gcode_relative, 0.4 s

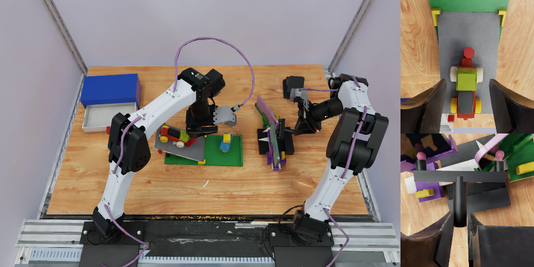R 338 -321 112, 5 71 -71, 95 -25 -18, 16. L 319 40 142, -1 -11 -99, -100 3 1, 49. Camera -196 -4 958, 52 2 -85, 1 -100 -2

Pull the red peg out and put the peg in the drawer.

T1 G91 G1 X-5.6 Y-15.3 Z-0.3 A-0.2 B-0.1 C-1.1 S0.0
T2 G91 G1 X1.2 Y-6.2 Z-9.8 A-0.5 B-1.1 C0.0 S44.3
